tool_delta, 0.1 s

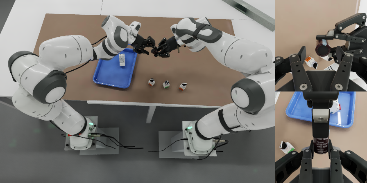R 120 854 629, -71 71 -2, -3 0 100, 30. L 89 826 627, 72 69 1, 69 -72 2, 63. Camera 1022, 0 92 39, 100 0 0

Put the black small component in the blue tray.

R500500500500500500470 L501503514500501501499
